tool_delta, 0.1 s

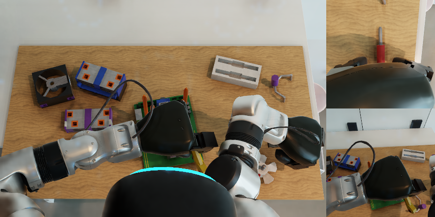R 257 832 267, -1 97 25, 100 0 3, 41, tips -31 58 136, -31 106 128, -56 40 57. L 51 717 219, 45 89 5, 89 -45 4, 12, tips 0 73 129, 3 92 132, 43 42 57. Camera 859, -1 92 38, 100 1 0

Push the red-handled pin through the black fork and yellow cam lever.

R500501502500500500506t500501500i500499500 L500500500500500500488i500500500
